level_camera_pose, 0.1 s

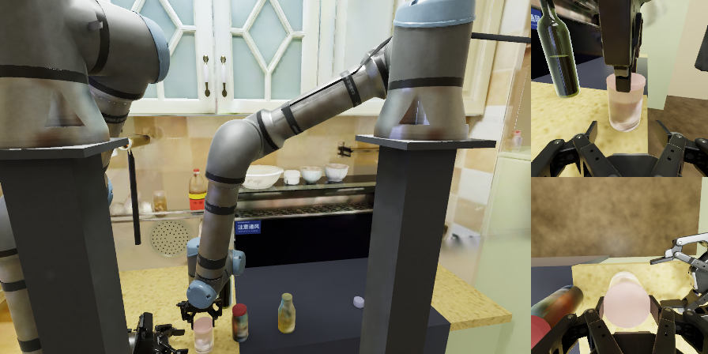R -219 721 762, 0 100 -1, -99 0 -15, 69. L -277 769 743, 87 32 38, 40 0 -92, 87. Camera 815, 0 23 97, 100 0 0
R445680441500600499401500485069 L431692436587532538540500408087

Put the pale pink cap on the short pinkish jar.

R445681441500600499401500485029 L431692436587531538540500408087
